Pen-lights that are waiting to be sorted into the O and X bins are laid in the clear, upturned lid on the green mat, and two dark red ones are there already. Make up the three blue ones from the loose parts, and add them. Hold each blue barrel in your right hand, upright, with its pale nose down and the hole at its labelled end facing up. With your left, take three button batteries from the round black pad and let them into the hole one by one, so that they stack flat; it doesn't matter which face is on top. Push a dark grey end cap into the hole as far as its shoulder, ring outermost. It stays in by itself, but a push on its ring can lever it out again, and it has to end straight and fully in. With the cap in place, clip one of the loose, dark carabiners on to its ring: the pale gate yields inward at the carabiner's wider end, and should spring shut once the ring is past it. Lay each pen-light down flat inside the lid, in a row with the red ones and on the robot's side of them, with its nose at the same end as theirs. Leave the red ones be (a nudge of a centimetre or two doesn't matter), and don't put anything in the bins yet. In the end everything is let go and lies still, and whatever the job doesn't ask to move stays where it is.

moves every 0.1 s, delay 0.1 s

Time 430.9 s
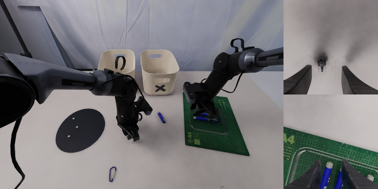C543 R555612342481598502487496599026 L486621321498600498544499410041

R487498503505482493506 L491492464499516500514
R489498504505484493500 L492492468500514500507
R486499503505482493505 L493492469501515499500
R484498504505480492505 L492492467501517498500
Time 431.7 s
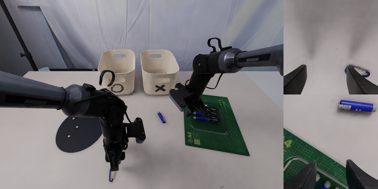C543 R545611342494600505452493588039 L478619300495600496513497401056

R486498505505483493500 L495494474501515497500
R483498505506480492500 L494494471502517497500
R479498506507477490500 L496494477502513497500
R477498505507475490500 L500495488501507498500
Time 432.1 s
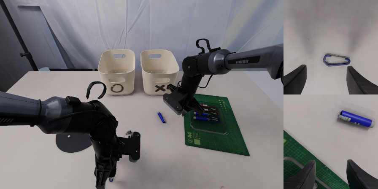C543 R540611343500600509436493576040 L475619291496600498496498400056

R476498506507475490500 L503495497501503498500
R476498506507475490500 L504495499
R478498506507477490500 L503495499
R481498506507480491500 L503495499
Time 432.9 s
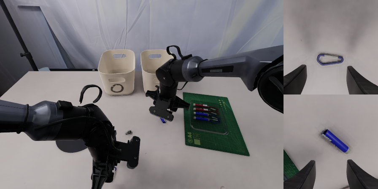C543 R527611344509597523409499541040 L476617289499600499491499400056

R491498504504491496500
R491498504503490496500
R490498504503490496500
R491498504503490496500
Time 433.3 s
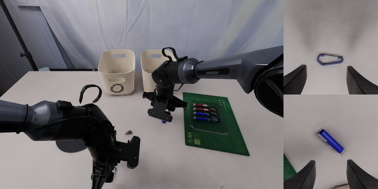C543 R524611344510596526406501534040 L476617289499600499491499400056

R494498504503493497500
R497498504502496498500
R499497504502497499500
R500497504
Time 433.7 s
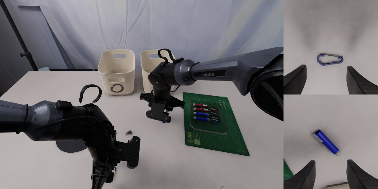C543 R522611345511595528404503529040 L476617289499600499491499400056

R500498503
R500498503
R500498502
R500498502
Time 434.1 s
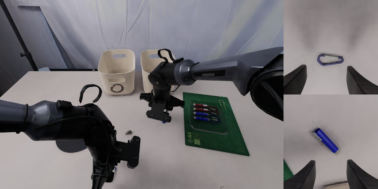C543 R522611345511595529404503528040 L476617289499600499491499400056

hold
hold
hold
hold
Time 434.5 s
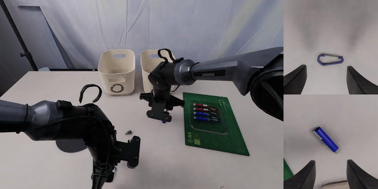C543 R522611346511595529404503527040 L476617289499600499491499400056

R501512502 L499509497
R502526504 L497518494500502500500
R503532504 L497524493
R505534501 L496526494500502501500
R506528500 L498523497
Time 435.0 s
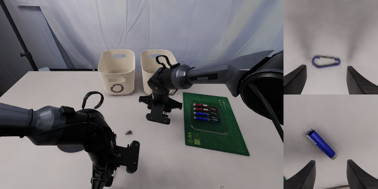C543 R521617347510595531403502524040 L475621288498600499490499401056

R506523499 L498520499
R506516499 L498514499
R506510498 L498509499
R506507498499502499475 L498507499
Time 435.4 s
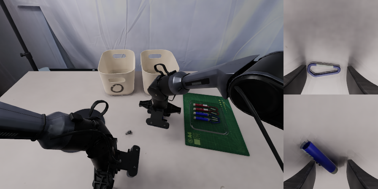C543 R521622347510595531403502524040 L475626287498600499489499401056

R506506498498502499475 L498507499
R506506498498502499472 L498507499500500500492
R506506497498502499483 L498507499500500500492
R505505497498502499488 L497507498500500500460
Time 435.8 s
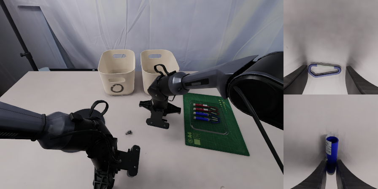C543 R521623348510594531403502524012 L476626288499600500489500401051

R505505498498502499488 L496507497499500501460
R505505498499502499488 L497497499499500501460
R503505498 L499487501499500501460
R502491498 L499488500499521502460
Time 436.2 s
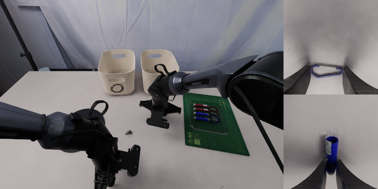C543 R522623348510594531403502525012 L476625288499600500489500401044

R502477498 L500491501500542501490
R502464498 L500495501500557500490
R499451500 L499497502500563500490
R495458503502499502490 L500501502500543500490
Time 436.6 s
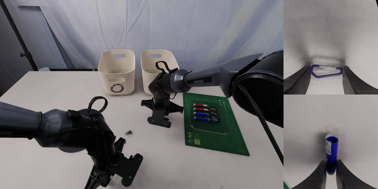C543 R524619346513595528404505527012 L476623288499600499447499415044

R495472503502498502490 L500506501500522500490
R495484502 L500508501500506500490
R496488502 L500510502
R495487502 L499508501501500500514
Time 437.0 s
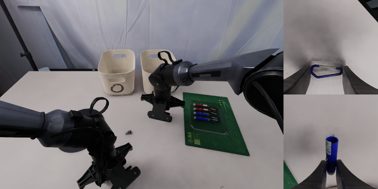C543 R524613347513595528404505527012 L477624289498600499425498434044

R495487502 L498505500500500500510
R495489502 L498503500500499500508
R496492502 L498503500
R498496500 L498503500
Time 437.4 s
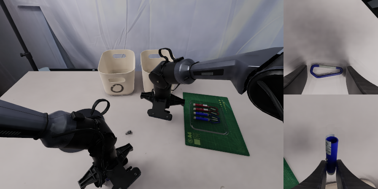C543 R523611347511595529404503526012 L477625289499600499425499434054

L497503500
L498502500
L498501500
L498486499
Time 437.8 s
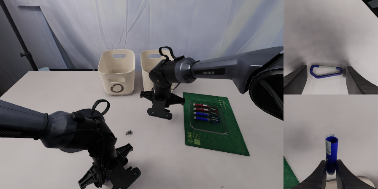C543 R523610348511595530403503526012 L477626289499600499425499434054

L498472499
L499471500
L499481501500477501500
L499491501500453501500
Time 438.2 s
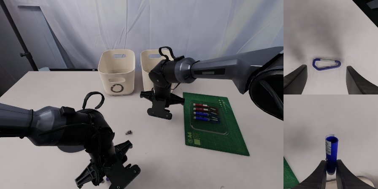C543 R523610347511595530403503526012 L477620288499600499426499433054

L500495502500435501500
L500495503501429500500
L501495503501428500500
L501496503501428500500
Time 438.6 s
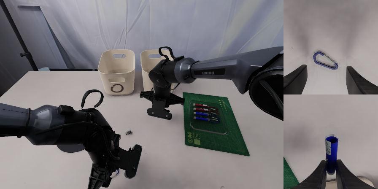C543 R522610347511595530403503526012 L476619287499600499484498401054

L500496502501427500500
L500496502501427500500
L500496502501427500500
L500497502501428500500
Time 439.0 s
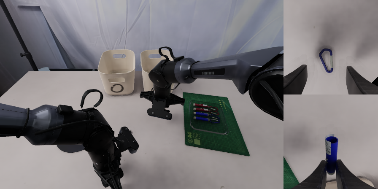C543 R523610347511595530403503526012 L476619286499600499562500421054

L500497502501428500500
L500497502501428500500
L500497502501428500500
L500497502501428500500
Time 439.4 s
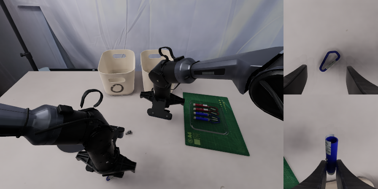C543 R523610347511595530403503526012 L477619285499600498600501491054

L491494512500444500484
L481492523498460499484
L473490530497472498477
L472489532497475497484
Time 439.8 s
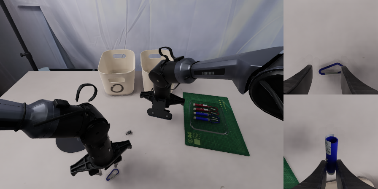C543 R523610347511595530403503526012 L474618288499600497586502550035

L473488532498477497491
L473488532498478496500
L472489532498479496500
L472490533497480496500
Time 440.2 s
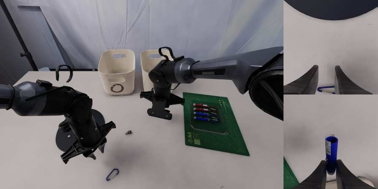C543 R523610347511595530403503526012 L465615299504600494569501573022

L481493523498487497500
L480495522497487497500
L477497525497485496500
L479497522497487497500
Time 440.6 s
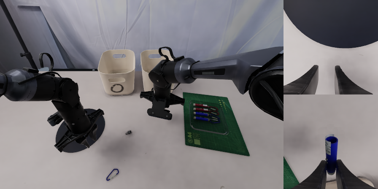C543 R523610347511595530403503526012 L458614308509599493554501584022

L478498524497488496500
L476499526497487496500
L477499526497487495500
L476500527498488495500
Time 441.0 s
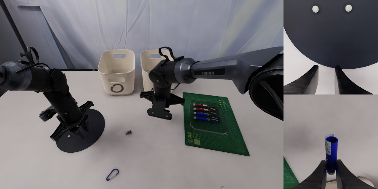C543 R523610347511595530403503526012 L450614316515599492539501592022

L477500525498489495500
L479500523498491495500
L483499519499493496500
L488499513499495497500
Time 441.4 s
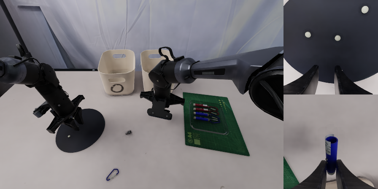C543 R523610347511595530403503526012 L443614325521598493527501596022

L492502509499497498500
L494505507
L495507506499498498500
L495506506
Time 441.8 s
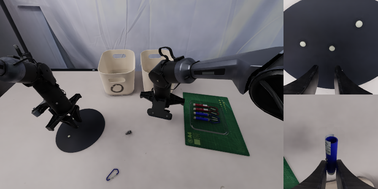C543 R523610347511595530403503526012 L440616328523597492523502597022

L495505507
L495505508
L495505509502499499500
L496504508
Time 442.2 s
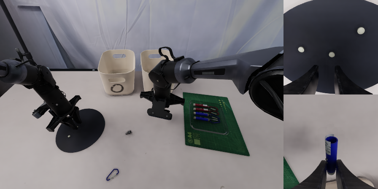C543 R523610347511595530403503526012 L439619328525597491522503597022

L497501507
L498499506
L498498505
L498498505
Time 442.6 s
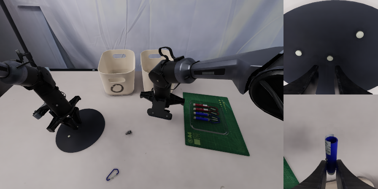C543 R523610347511595530403503526012 L439620329525596492522503598022

L498498505
L498499504
L499499503
hold
hold
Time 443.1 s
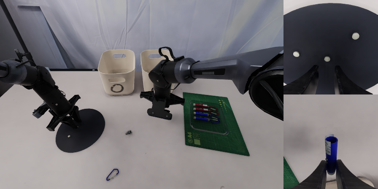C543 R523610347511595530403503526012 L438619330525596493522501598022

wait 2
R495497496504504506490
R490494492509507512490
R485492490512510517490
R481490491513510520490
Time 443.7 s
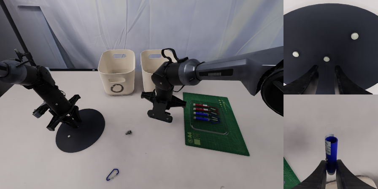C543 R522609345507594533405496531012 L438619330525596493522501598022

R482489492511509521490
R482489492510509522490
R483489493508509523490
R482489492507509523490
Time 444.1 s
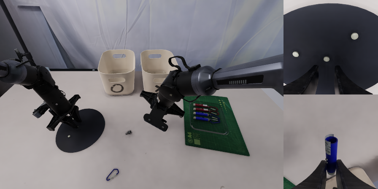C543 R517607340491589544413471539012 L438619330525596493522501598022

R482489492505508524490
R482489491504508524490
R482490491502507525490
R482492491500508525490
